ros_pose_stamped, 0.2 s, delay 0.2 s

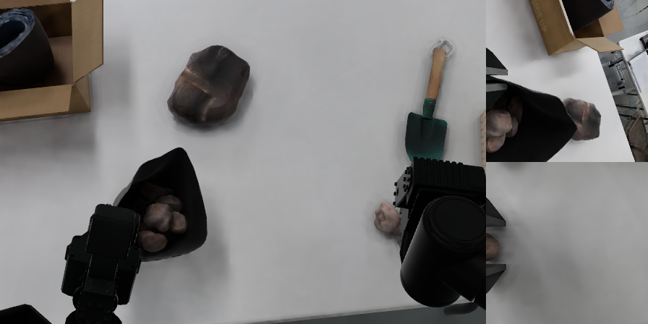R 444 -217 14, 0 -1 -100, -98 17 0, 39. L 435 198 153, 76 1 -65, -19 -95 -23, 9. Camera 217 37 1031, 31 -1 -95, -4 -100 0
right_pose: {position: {x: 0.4438, y: -0.2174, z: 0.0142}, orientation: {x: 0.642, y: -0.766, z: 0.001, w: 0.003}}
right_gripper: {position: 0.0391}
left_pose: {position: {x: 0.4349, y: 0.1976, z: 0.1526}, orientation: {x: -0.897, y: 0.136, z: -0.415, w: 0.066}}
left_gripper: {position: 0.0089}

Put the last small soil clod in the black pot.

right_pose: {position: {x: 0.4440, y: -0.2149, z: 0.0146}, orientation: {x: 0.642, y: -0.766, z: -0.001, w: 0.001}}
right_gripper: {position: 0.0000}
left_pose: {position: {x: 0.4349, y: 0.1976, z: 0.1527}, orientation: {x: -0.897, y: 0.136, z: -0.415, w: 0.066}}
left_gripper: {position: 0.0000}
